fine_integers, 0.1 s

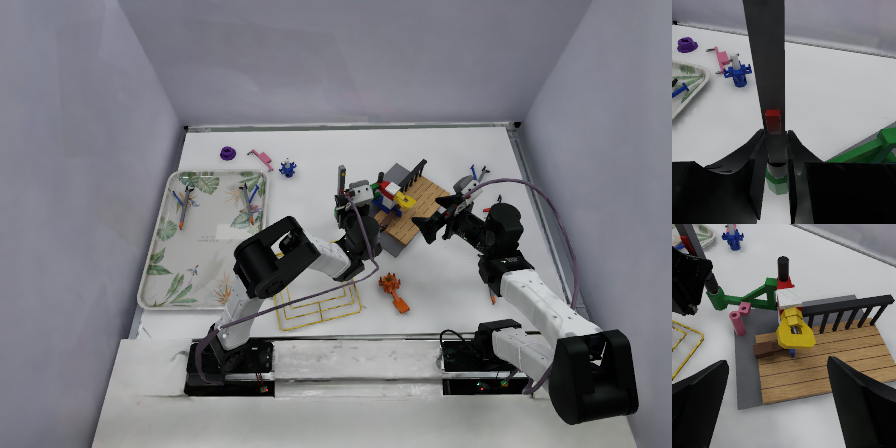R 309 -174 191, 76 64 -15, 64 -76 0, 82. L 378 36 144, 94 34 1, 34 -94 -2, 14. Camera -173 54 959, 50 0 -87, -1 -100 0
30910,-17372,19091,-19686,-7235,-16920,8203,37811,3580,14444,-20193,-3361,-20277,1384

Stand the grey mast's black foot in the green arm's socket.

30902,-17369,19094,-19682,-7228,-16896,8296,37405,3109,13359,-20258,-3127,-20343,0
